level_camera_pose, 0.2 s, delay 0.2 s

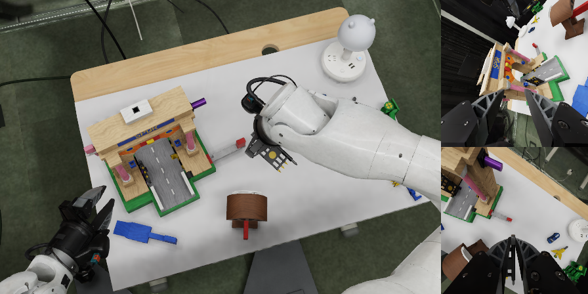R 95 1002 369, -14 96 25, 66 -10 75, 8. L -238 992 227, 37 43 82, 23 81 -53, 38. Camera 1230, 0 95 32, 100 0 0
R524751342486596525566490575008 L441748307537543582523581447038

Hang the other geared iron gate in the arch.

R513742340484594530575492566000 L450748307537535586517589457044
